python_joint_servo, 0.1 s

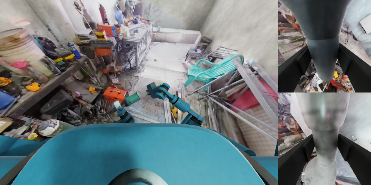R joints 132 -94 37 82 18 -81 -64, 549 -99 91, 45 29 -84, -72 -44 -54, 44. L joints -85 -106 156 -105 52 113 16, 389 197 64, 49 31 -81, -69 -42 -58, 43. Torso joints 360. Base. Camera 63 -1 754, 59 0 -81, 0 -100 0
right.servo_j([2.305, -1.646, 0.641, 1.440, 0.322, -1.411, -1.119])
right.gripper.move(0.044)
left.servo_j([-1.482, -1.858, 2.718, -1.829, 0.914, 1.979, 0.272])
left.gripper.move(0.043)
torso.move(0.360)
base.move(0.000, 0.000, 0.000)

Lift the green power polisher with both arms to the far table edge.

right.servo_j([2.303, -1.644, 0.644, 1.456, 0.312, -1.412, -1.112])
right.gripper.move(0.000)
left.servo_j([-1.485, -1.861, 2.721, -1.838, 0.916, 1.990, 0.279])
left.gripper.move(0.000)
base.move(0.000, 0.000, -0.001)
